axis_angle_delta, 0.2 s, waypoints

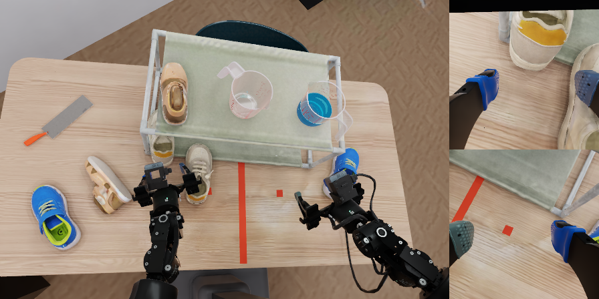R 257 -137 161, 62 26 -74, 39 -92 0, 78. L 318 214 62, 76 8 -64, 23 -96 15, 77. Camera 155 199 864, 27 -17 -95, -2 -99 17

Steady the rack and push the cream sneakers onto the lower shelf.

right position: 0.0 0.0 0.0; rotation: 0.06 0.69 0.72 0.2
left position: 0.1 0.0 0.0; rotation: -0.85 0.52 -0.11 0.2; gripper: 7.6
